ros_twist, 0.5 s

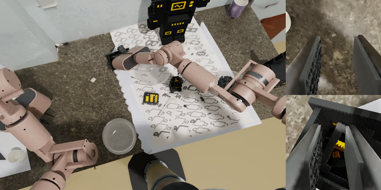R 667 84 57, 53 48 -70, 47 -85 -23, 17. L 426 407 125, 0 -2 -100, 66 -75 2, 23. Camera 214 64 833, 29 -7 -96, -25 -97 0

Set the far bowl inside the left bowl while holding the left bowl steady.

right_twist: {linear: {x: -0.001, y: 0.002, z: 0.022}, angular: {x: 0.00, y: 0.00, z: 0.00}}
right_gripper: {position: 0.024}
left_twist: {linear: {x: 0.000, y: 0.000, z: 0.004}, angular: {x: 0.00, y: 0.01, z: 0.00}}
left_gripper: {position: 0.022}
